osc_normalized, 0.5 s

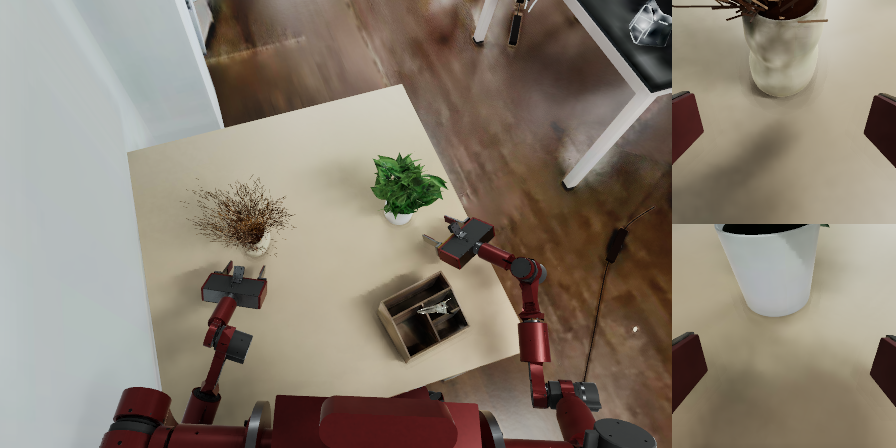R 632 -225 63, 60 63 -49, 71 -71 -5, 92. L 479 339 68, 81 -8 -59, -11 -99 -1, 92. Camera 21 55 1321, 44 2 -90, 4 -100 0

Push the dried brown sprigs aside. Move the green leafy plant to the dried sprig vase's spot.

[0.123, 0.156, -0.042, -0.043, -0.063, 0.145, -1.00, 0.000, 0.000, 0.000, 0.000, 0.000, 0.000, -0.99]
